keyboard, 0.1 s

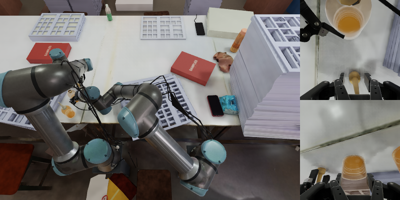R -536 929 576, -69 64 32, -42 0 -91, 59. L -553 958 696, 0 100 0, -100 0 1, 48. Camera 984, -1 86 51, 100 1 0

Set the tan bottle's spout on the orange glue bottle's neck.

R> x39
